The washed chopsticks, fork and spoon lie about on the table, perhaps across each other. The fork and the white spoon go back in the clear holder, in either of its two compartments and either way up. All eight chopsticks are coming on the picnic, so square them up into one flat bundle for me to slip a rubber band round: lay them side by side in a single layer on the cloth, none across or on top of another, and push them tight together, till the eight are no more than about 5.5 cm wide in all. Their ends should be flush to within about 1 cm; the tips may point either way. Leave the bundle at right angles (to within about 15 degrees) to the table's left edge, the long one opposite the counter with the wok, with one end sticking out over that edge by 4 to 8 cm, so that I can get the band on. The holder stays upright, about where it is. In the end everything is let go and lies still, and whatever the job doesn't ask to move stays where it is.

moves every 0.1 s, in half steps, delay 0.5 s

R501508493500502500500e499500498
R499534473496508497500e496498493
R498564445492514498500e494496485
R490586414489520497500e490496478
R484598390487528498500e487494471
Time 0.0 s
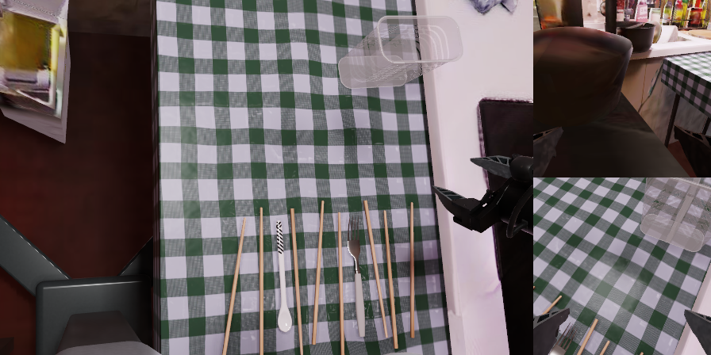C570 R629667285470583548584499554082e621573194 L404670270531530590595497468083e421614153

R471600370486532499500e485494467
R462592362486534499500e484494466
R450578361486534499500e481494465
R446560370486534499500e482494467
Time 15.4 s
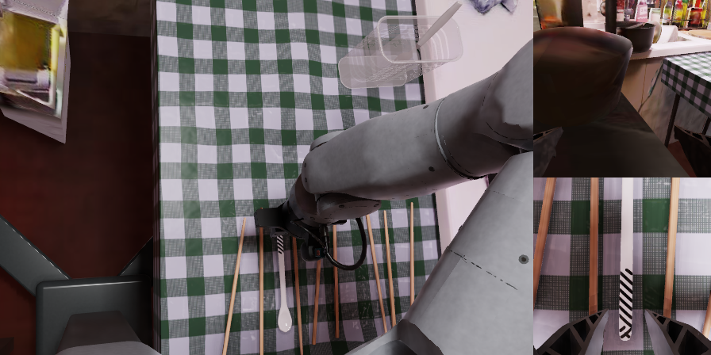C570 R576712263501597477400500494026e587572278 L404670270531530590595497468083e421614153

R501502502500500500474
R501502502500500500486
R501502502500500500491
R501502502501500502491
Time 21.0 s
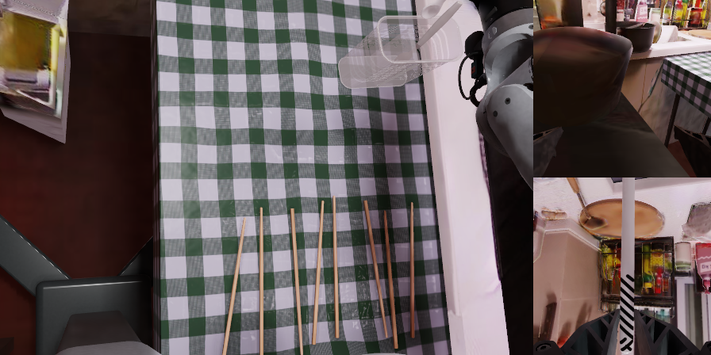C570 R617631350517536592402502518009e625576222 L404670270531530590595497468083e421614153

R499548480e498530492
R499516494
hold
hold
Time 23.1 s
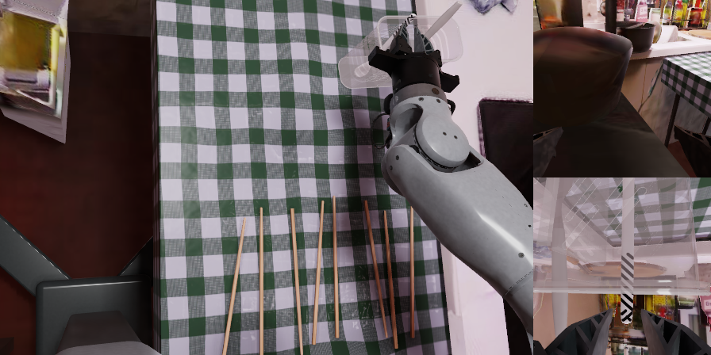C570 R616671344519537591402500520021e626605223 L404670270531530590595497468083e421614153

R496482484
R497478481
R499476480
R499476480
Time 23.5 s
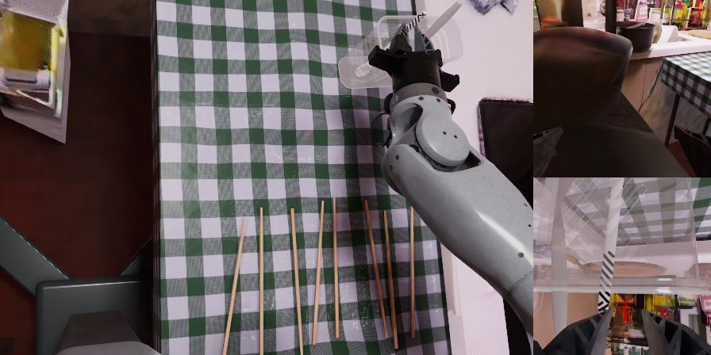C570 R616671344519537591402500520021e626604223 L404670270531530590595497468083e421614153

R498478479
R496478480
R497478481
R497478481
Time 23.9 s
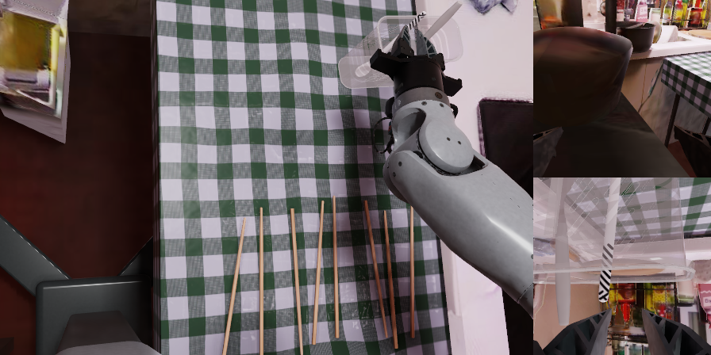C570 R615667341519537591402499520021e627597224 L404670270531530590595497468083e421614153

R499478480
R499476480
R498474483
R495482491
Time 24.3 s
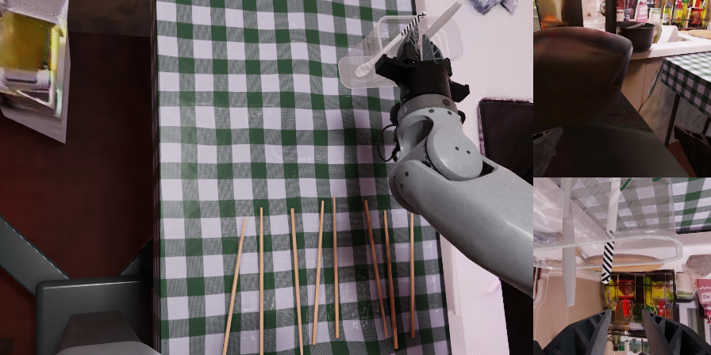C570 R614663337518537591402499520021e626586226 L404670270531530590595497468083e421614153

R497492499
hold
hold
hold
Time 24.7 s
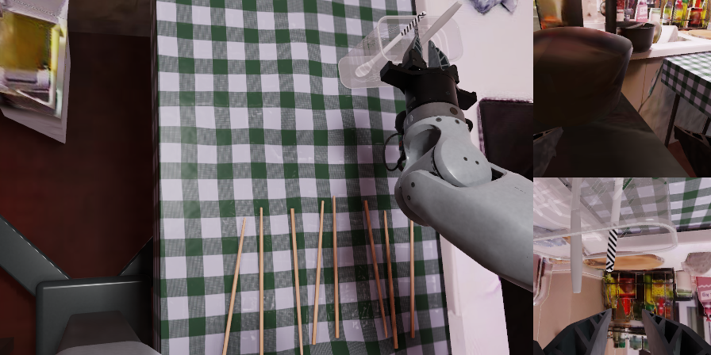C570 R614659333519538591402500520021e625578227 L404670270531530590595497468083e421614153

R498512492496500502500e500498500
R487548468482502505500e502506499
R468594431464506508500e504518498
R445628393447506510500e507528496
R422644358437504513500e506536494
R406642328430500513500e508542494
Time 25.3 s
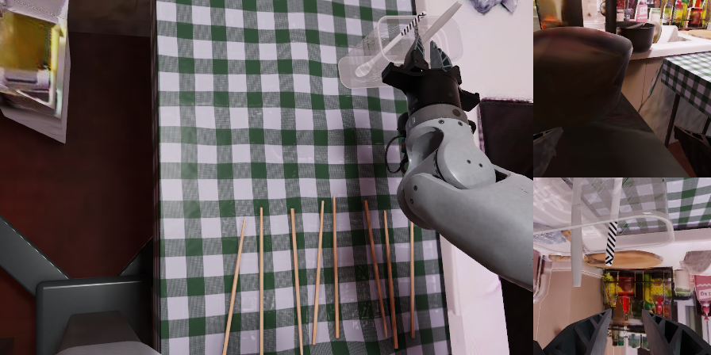C570 R614659332519538591402500520021e625576228 L404670270531530590595497468083e421614153

R389626305425492513500e507546492
R381596296426486515500e506544490
R384564301431482515500e503542489
R394532323441478513500e502540490
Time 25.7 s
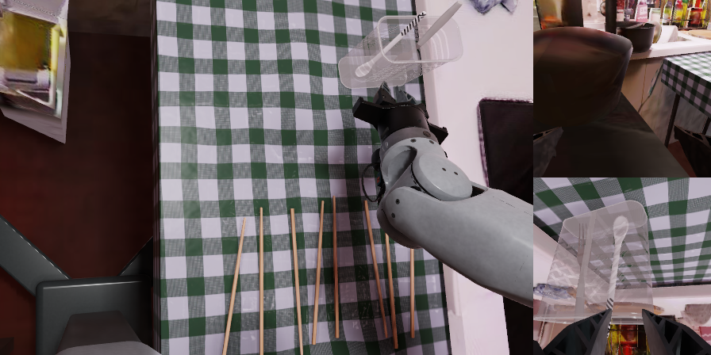C570 R605682312519568571403502524021e626580227 L404670270531530590595497468083e421614153

R410510353452478512500e502534490
R432498391464482510500e501526493
R458496439481488508500e501516497
R481498476493496504500e500506500
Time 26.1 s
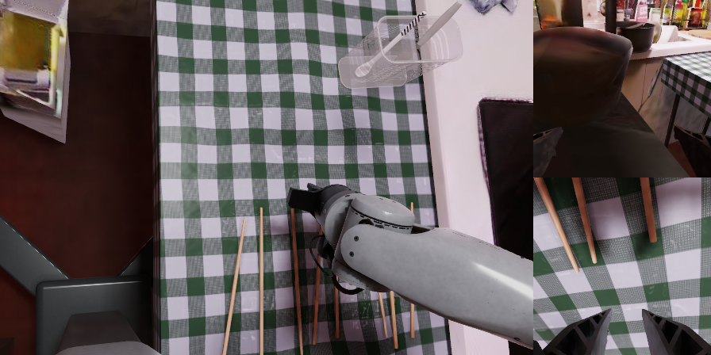C570 R583703271509596526401505513021e627588225 L404670270531530590595497468083e421614153

R494500494
hold
hold
hold
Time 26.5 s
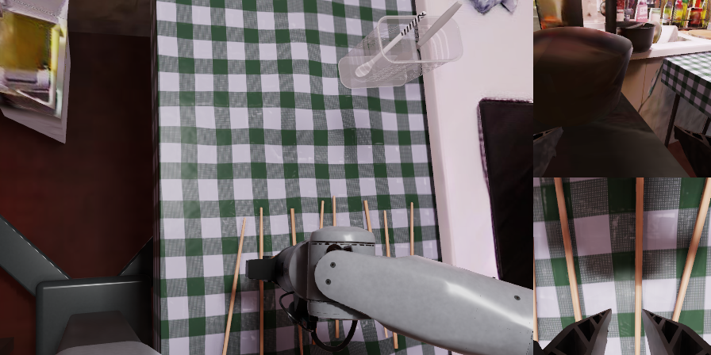C570 R570704248500600501400500500021e627594224 L404670270531530590595497468083e421614153

hold
R500512500
R498524501
R500530500
